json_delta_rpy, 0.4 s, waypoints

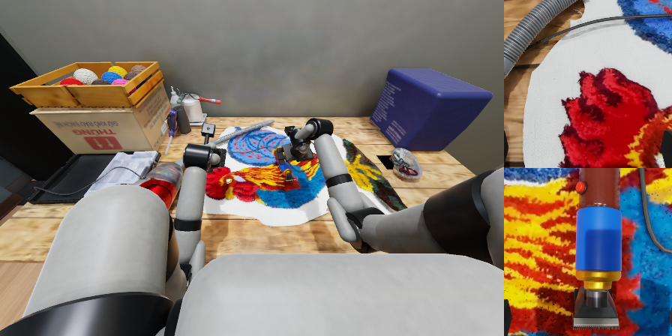R 586 -102 142, 41 10 -91, 22 -97 0, 89. L 564 230 189, 76 13 -64, 0 -98 -19, 89. Base. Camera 66 59 627, 70 0 -71, 0 -100 0

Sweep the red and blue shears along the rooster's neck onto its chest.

{"right": {"position": {"x": 2.9, "y": -0.8, "z": -8.9}, "rotation": {"roll": 0.2, "pitch": 1.0, "yaw": -0.4}, "grip": 0.85}, "left": {"position": {"x": 0.0, "y": 0.2, "z": 0.1}, "rotation": {"roll": 0.1, "pitch": 0.0, "yaw": 0.1}}, "base": {"forward": 3.5, "left": 0.3, "turn_left": 0.0}}
